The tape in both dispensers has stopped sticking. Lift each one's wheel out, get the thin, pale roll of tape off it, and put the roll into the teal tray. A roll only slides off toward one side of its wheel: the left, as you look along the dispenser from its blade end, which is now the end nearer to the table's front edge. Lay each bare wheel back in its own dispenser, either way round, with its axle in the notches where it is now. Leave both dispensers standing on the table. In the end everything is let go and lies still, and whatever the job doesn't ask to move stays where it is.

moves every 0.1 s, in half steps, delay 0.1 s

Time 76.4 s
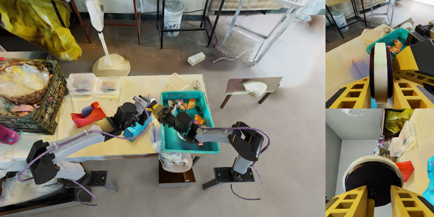C560 R493693362421505561505600498027 L487690361554545571579500439022

R518498494501506502500 L524510495501506502490
R518498494501506502500 L524510495501506502490
R518498494501506502500 L524510495501506502490
R519498496501506502472 L524510495501506502490
R519496496501506502472 L524510495501506502490
R518506494500506500487 L522506497502506499490
R518506494500506500487 L522504497502506499490
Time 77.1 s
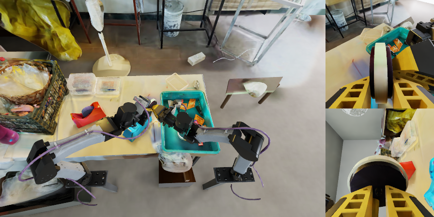C560 R493692362421504561504600498013 L488690361554545571579500439022

R518504494500506500488 L522504497502506499490
R524504493 L522504497502506499490
R529502489 L522506497
R532502487 L522504497
R534500486 L519504499
R528498487 L513502501
R523496488 L508500501
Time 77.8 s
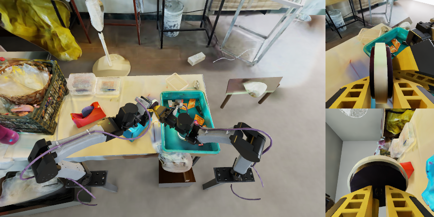C560 R495693361422505563505600498013 L490691360556545569578499437022

R519494489
R516494488
R516494488
R516494488
R516494488
R516494488
R521494485 L495498506
R526494481 L489498513
R524494483 L488498511502500503516
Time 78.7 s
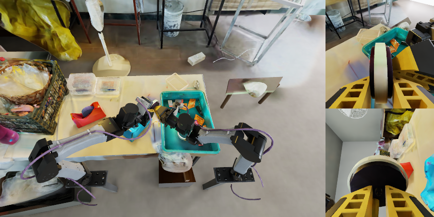C560 R496693361423505563505600498013 L491691360557545569577499436022

R521496485 L485500513502498503516
R518496487 L465488496502494503516
R518496487 L439476487502486503500
R518496487 L433474479474482487511
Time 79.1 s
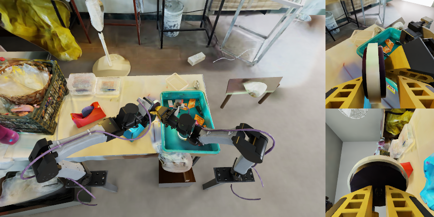C560 R497693360422505563505600498013 L493691358562544565573498431040

R520494490 L432472477444478473510
R515490494 L441486493415472460515
R510480497 L447504511395468457510
R507480500 L446518521385464456515
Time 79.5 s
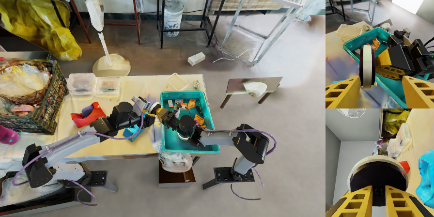C560 R498694359422507563506600497013 L492684351573546551567470432057

R504488499 L454530518378468457510
R502494499 L464538516374470457515
L466538514373472456510
R498494501 L469528515375472456515
